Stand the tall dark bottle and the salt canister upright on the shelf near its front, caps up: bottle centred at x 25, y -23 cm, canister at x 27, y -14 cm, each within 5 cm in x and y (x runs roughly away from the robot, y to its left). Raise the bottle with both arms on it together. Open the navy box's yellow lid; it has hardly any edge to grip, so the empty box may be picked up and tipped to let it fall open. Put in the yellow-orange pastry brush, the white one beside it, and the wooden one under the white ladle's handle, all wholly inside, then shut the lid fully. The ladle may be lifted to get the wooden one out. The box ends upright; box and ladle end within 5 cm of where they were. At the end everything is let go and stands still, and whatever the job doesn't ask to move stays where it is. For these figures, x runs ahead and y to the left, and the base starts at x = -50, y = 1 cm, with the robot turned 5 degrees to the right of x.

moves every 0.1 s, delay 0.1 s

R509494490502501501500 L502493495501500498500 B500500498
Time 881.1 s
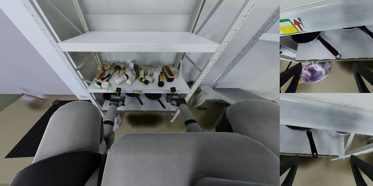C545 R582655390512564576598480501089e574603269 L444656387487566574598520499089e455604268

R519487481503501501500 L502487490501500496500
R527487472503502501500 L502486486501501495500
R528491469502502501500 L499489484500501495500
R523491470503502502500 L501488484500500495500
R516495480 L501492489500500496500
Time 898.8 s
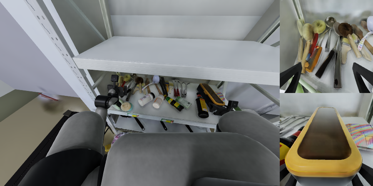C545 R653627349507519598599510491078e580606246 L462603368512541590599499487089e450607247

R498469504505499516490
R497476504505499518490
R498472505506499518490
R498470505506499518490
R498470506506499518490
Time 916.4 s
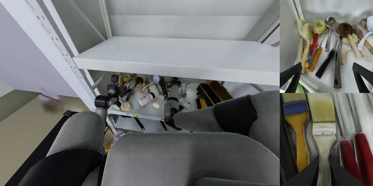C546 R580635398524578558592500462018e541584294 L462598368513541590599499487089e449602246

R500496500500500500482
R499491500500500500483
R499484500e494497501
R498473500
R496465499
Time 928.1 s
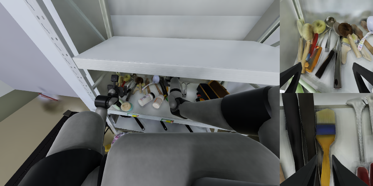C546 R572627411511579560598500482025e548573303 L462598368513541590599499487089e449602246

hold
hold
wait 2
R503501500500501499500
R506502501500502499500
R505503501500502500500
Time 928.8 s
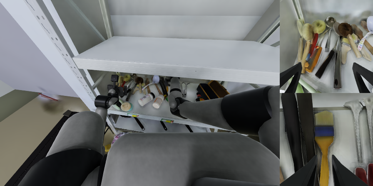C546 R574627411513578561598499480025e548573303 L462598368513541590599499487089e449602246

R501506500
R500508500
R500507499
R500507499
R501507499
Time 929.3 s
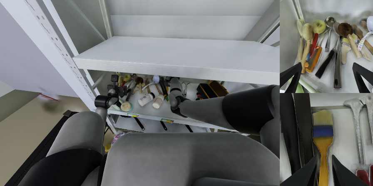C546 R573629412513578561598500479025e549572304 L462598368513541590599499487089e449602246

R501509498
R501510498
R502510498
R501508499
R502506499
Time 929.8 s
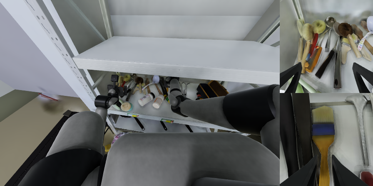C546 R573633412513578561598500479025e549571304 L462598368513541590599499487089e449602246

R502505499
R502505499
R502507499
R501507499
R502506499
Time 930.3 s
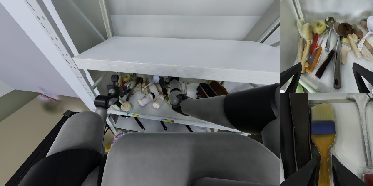C546 R573635412513578561598500479025e550570305 L462598368513541590599499487089e449602246

R502506499
R502507498
R501509497
R502510496
R502511496
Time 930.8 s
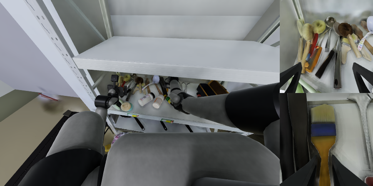C546 R573635413513577562598500479025e551567307 L462598368513541590599499487089e449602246

R502512495e507487506
R502514494
R499515493497500500500e510494504
R500500500500500500500
R500500500
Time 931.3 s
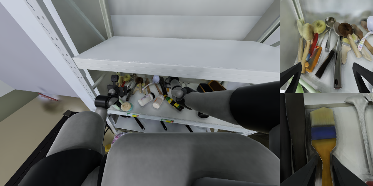C546 R574635414514576563597500478025e553562309 L462598368513541590599499487089e449602246

hold
R498503498
R499503498499500501494
R499503498499500500494
R499502498499499500492
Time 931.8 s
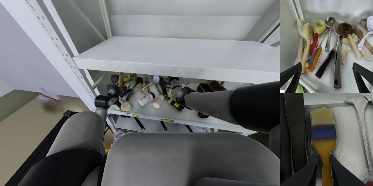C546 R574635414514576563597500477021e553563309 L462598368513541590599499487089e449602246

R500503498499499500495e496504498
R500502498500500500492
R499502499500500500494
R497503498499499500492e496499500
R497502498499499501492
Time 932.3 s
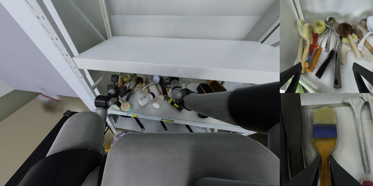C546 R575635414515576563598499478016e552564308 L462598368513541590599499487089e449602246

R500497500500500501484
R501497500
R500491500
R501483500
R499474498
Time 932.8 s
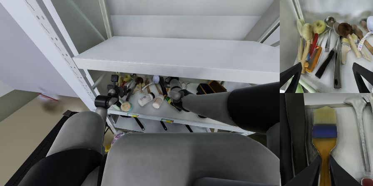C545 R575636415514576563598500478016e550571307 L462603368512541590599499487089e450607247

R498470495
R497468493
R496466493
R500480494
R501494497
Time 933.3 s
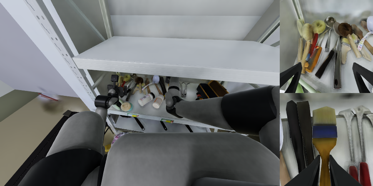C545 R574621412514576564597501478016e543577304 L462603368512541590599499487089e450607247

R502503497
R502501498
R502499500
R502498500
hold
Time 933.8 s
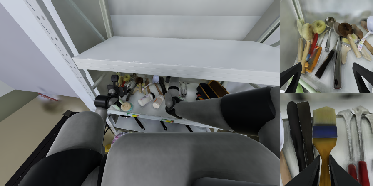C545 R574622412514576563597500478016e543577303 L462603368512541590599499487089e450607247

hold
hold
hold
R510491495
R520482489
R531480485
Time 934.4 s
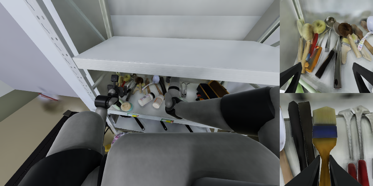C546 R575615410513577563598502478016e543573302 L462598368513541590599499487089e449602246

R535486482500501498490
R535492480
R523496487
R524498488500499498490
R527499484
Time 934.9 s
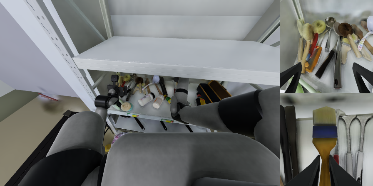C546 R589609403514576563597500478016e550579299 L462598368513541590599499487089e449602246

R538500479
R526502485
R524502487
R527500485
R537499480
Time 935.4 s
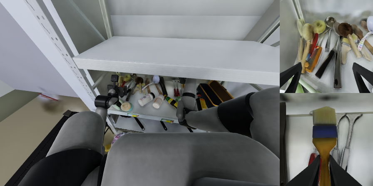C546 R601608396513576564598499480016e560584294 L462598368513541590599499487089e449602246

R528501484
R525502485500500500490
R527501484
R537500479
R527500485
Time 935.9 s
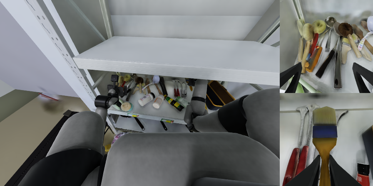C546 R616608388514576564598499480016e569586289 L462598368513541590599499487089e449602246

R523499487500499499490
R527499485
R538499479e515502489
R527499486e508501494
R523500488
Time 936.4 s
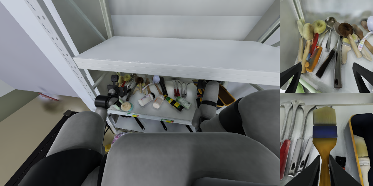C546 R630608381514576564598499479016e577587285 L462598368513541590599499486089e449602246

R528500485501499500490
R535502480
R526503484
R522502487
R527500485
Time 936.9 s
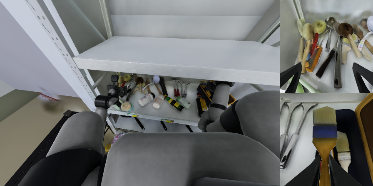C546 R640607375513575565598499482016e583587281 L462598368513541590599499486089e449602246

R537501479500500500490
R526501485
R518514489495499501490
R517525490492499502490
R514519492494500501490
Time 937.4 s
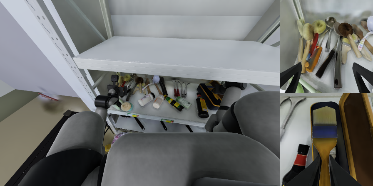C546 R653612368512578562598500481016e588585279 L462598368513541590599499487089e449602246

R504517500494499501490
R500522505492498500490
R501525502492500501490
R503519500496500500490
R504505502499500498514
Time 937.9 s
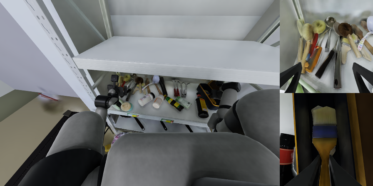C546 R654626367508585551598501482015e590582281 L462598368513541590599499487089e449602246

R503499502500500498513
R502497502500501499512
R501498502
R501498501
hold
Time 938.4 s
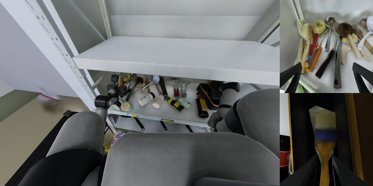C546 R655625367509585551598500482027e590581282 L462598368513541590599499487089e449602246

hold
R501488500502500499500
R500477500505500499500
R501461501509500498500
R501456498510500498500
R502474495506500500500
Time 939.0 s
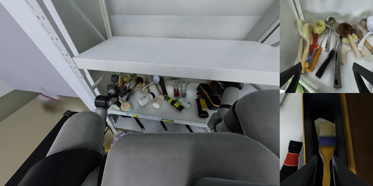C546 R654614369512581558598498483027e590582280 L462598368513541590599499487089e449602246

R501493497
R499504498
R499504498
R499502499
R499502498
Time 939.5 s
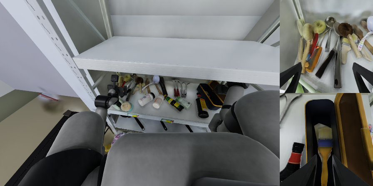C546 R654609368512578561598498483027e591583279 L462598368513541590599499487089e449602246

R500502498
hold
hold
hold
L511502509499503501460
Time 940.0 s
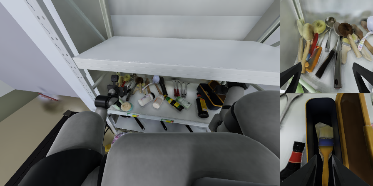C546 R654610368511578561598499483027e591583279 L462598368513541590599499487089e449602247

L522503517498507501460
L529503523497509502460
L528501524497508502480
L530502523497509502500
L519500515498506501500
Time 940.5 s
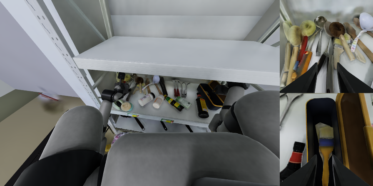C546 R654610368511578561598499483027e591583279 L474600377523546586597501474034e447599258

L519499515498506501500
L526502519497507501500
L532503523496509501500
L520498516498506501500
L519498516499506501500
